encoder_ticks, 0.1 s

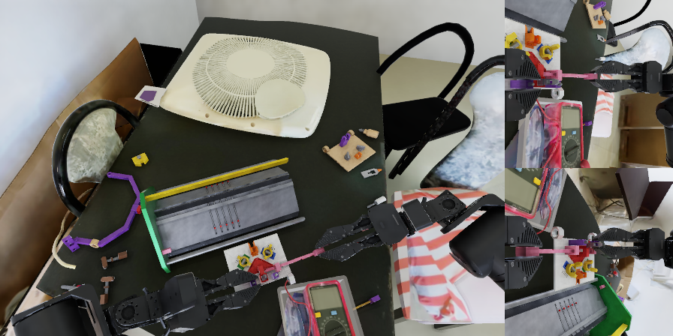R joints 1 -53 8 -119 -22 6 74, 336 -107 127, -9 86 -50, 97 20 17, 12. L joints -86 88 -118 -140 42 4 -15, 285 62 126, 25 -84 -49, -97 -19 -17, 11. Camera 142 78 750, 57 -8 -82, -13 -99 0
2062,1440,2144,699,1797,2113,2894,12,1069,3045,704,453,2530,2092,1879,11

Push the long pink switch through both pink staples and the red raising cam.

2056,1445,2153,690,1802,2125,2888,0,1069,3045,704,453,2530,2092,1879,0
